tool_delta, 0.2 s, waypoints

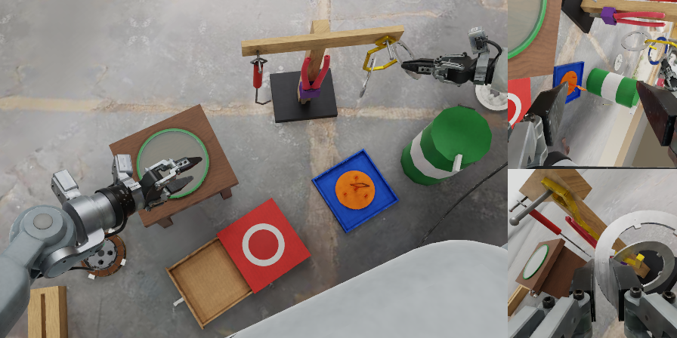R 312 916 447, -91 33 24, 40 62 68, 14. L -115 903 224, 69 53 49, 36 -84 40, 59. Camera 1200, 0 97 24, 100 0 0

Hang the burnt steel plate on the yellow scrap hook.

R489499520501501500486 L500500500500500500501
